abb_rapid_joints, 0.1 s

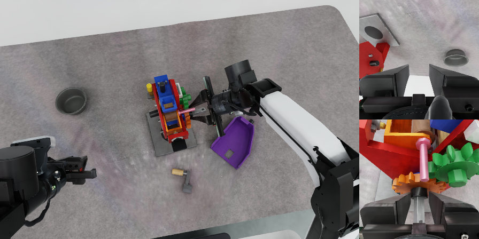R joints 12 118 91 -38 -43 98, 436 -81 122, 16 74 -66, 94 9 33, 28. L joints -12 72 67 -48 5 -5, 324 215 208, 55 -22 -80, 19 97 -14, 30. Camera 162 1 748, 38 -6 -92, -16 -99 0
T_ROB_R: MoveAbsJ [12.0,118.3,91.4,-38.1,-43.2,98.4], vmax, fine, tool0;
T_ROB_R: g_MoveTo 27.7;
T_ROB_L: MoveAbsJ [-12.0,71.8,67.4,-48.0,5.3,-4.9], vmax, fine, tool0;
T_ROB_L: g_MoveTo 30.0;

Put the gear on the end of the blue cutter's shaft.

T_ROB_R: MoveAbsJ [12.2,118.2,91.1,-37.4,-43.4,98.4], vmax, fine, tool0;
T_ROB_R: g_MoveTo 0.0;
T_ROB_L: g_MoveTo 31.1;
